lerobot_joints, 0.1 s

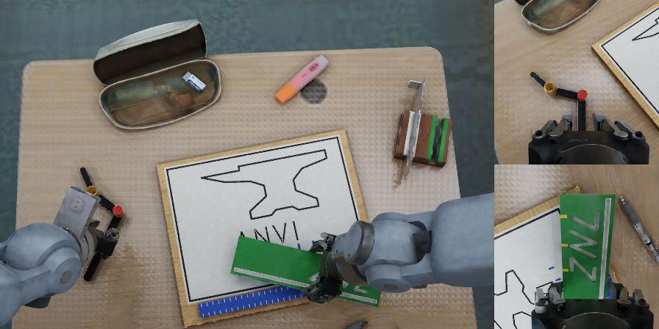R joints 19 51 -100 112 -108 33 -11, 295 -60 62, 8 30 -95, -96 27 1, 66. L joints -15 -22 92 -110 -90 24 -26, 381 279 67, 33 -11 -94, -44 -89 -6, 30. Camera 110 50 1324, 28 -1 -96, -4 -100 0
{"right_j1.pos": 18.6, "right_j2.pos": 50.9, "right_j3.pos": -99.8, "right_j4.pos": 112.1, "right_j5.pos": -107.9, "right_j6.pos": 32.5, "right_j7.pos": -11.5, "right_grip.pos": 64, "left_j1.pos": -14.7, "left_j2.pos": -21.7, "left_j3.pos": 92.2, "left_j4.pos": -110.1, "left_j5.pos": -90.3, "left_j6.pos": 24.0, "left_j7.pos": -25.7, "left_grip.pos": 29}

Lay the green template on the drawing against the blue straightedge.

{"right_j1.pos": 22.0, "right_j2.pos": 58.1, "right_j3.pos": -101.9, "right_j4.pos": 108.5, "right_j5.pos": -111.1, "right_j6.pos": 32.0, "right_j7.pos": -5.0, "right_grip.pos": 52, "left_j1.pos": -14.8, "left_j2.pos": -21.7, "left_j3.pos": 92.3, "left_j4.pos": -110.1, "left_j5.pos": -90.3, "left_j6.pos": 24.0, "left_j7.pos": -25.7, "left_grip.pos": 29}
